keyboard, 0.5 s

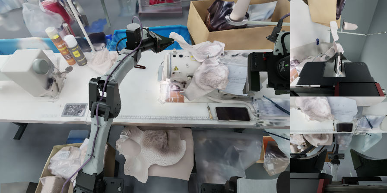R 314 390 257, 1 89 45, 100 3 -8, 87. L 83 467 614, 88 10 47, 5 -99 13, 9. Camera 700, -7 84 54, 100 9 0

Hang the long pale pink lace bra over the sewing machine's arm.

L> s1 x9
